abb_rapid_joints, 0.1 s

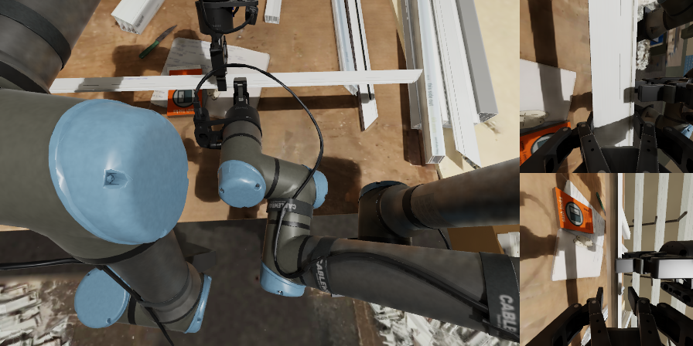R joints -12 -85 -136 -30 28 -24, 442 8 228, 90 0 -43, 43 1 90, 44. L joints -101 -116 -70 -117 85 81, 479 55 212, -55 -1 -84, -84 0 55, 63. Camera 82 0 728, 28 -5 -96, -6 -100 3
T_ROB_R: MoveAbsJ [-11.8,-84.6,-135.9,-29.5,28.2,-23.7], vmax, fine, tool0;
T_ROB_R: g_MoveTo 43.5;
T_ROB_L: MoveAbsJ [-100.9,-115.7,-69.7,-116.9,85.3,80.7], vmax, fine, tool0;
T_ROB_L: g_MoveTo 63.4;

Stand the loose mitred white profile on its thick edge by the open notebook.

T_ROB_R: MoveAbsJ [-12.8,-85.9,-135.7,-26.6,28.6,-25.6], vmax, fine, tool0;
T_ROB_R: g_MoveTo 44.1;
T_ROB_L: g_MoveTo 23.6;
